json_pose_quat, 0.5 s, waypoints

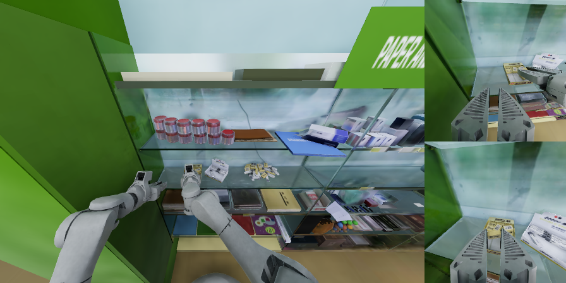R 621 166 83, 86 20 -46, 23 -97 0, 38. L 521 302 98, 81 -8 -59, -10 -99 0, 25. Base. Camera 58 25 638, 87 0 -50, -1 -100 0
{"right": {"position": [0.621, 0.166, 0.083], "rotation": [0.059, -0.850, -0.097, -0.515], "gripper": 0.038}, "left": {"position": [0.521, 0.302, 0.098], "rotation": [0.023, 0.890, -0.046, 0.454], "gripper": 0.025}, "base": [0.000, 0.000, 0.000]}

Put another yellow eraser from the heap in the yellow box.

{"right": {"position": [0.646, 0.185, 0.045], "rotation": [0.055, -0.873, -0.104, -0.473], "gripper": 0.026}, "left": {"rotation": [0.022, 0.890, -0.046, 0.453]}}
